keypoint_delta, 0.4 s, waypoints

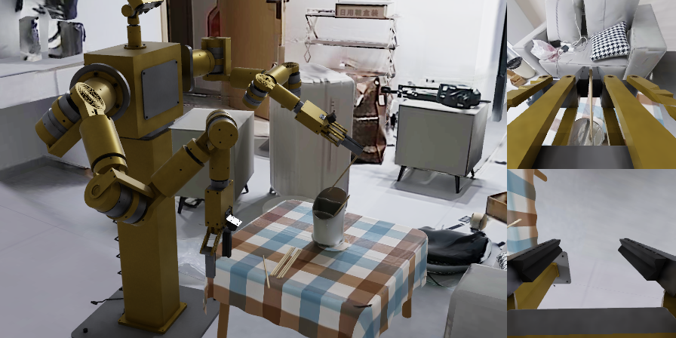R -86 724 1261, -3 100 1, -32 0 -95, 91. L 335 574 1759, 82 54 -21, -33 15 -93, 5. Camera 943, 0 34 94, 100 0 0

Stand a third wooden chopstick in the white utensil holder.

R500500500500500499500500499 L480556511519458491516459482
